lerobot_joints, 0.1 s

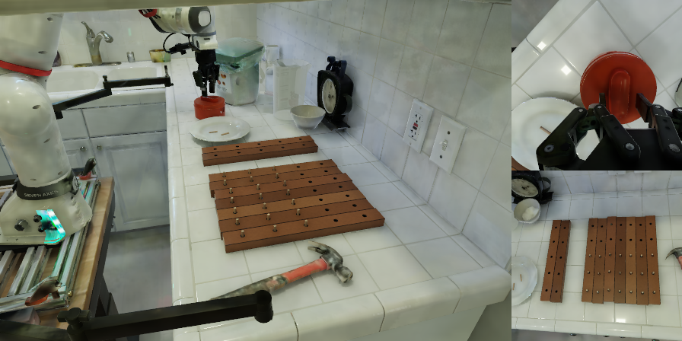R joints 23 24 26 -103 -14 124 95, 448 461 95, 0 -1 -100, 65 76 -1, 46. Camera 344 -796 500, 19 83 -52, 97 -23 0
{"j1.pos": 22.8, "j2.pos": 23.8, "j3.pos": 25.9, "j4.pos": -103.3, "j5.pos": -13.7, "j6.pos": 124.0, "j7.pos": 95.0, "grip.pos": 52}

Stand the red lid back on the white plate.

{"j1.pos": 23.0, "j2.pos": 24.5, "j3.pos": 25.6, "j4.pos": -103.9, "j5.pos": -14.3, "j6.pos": 125.8, "j7.pos": 96.0, "grip.pos": 52}
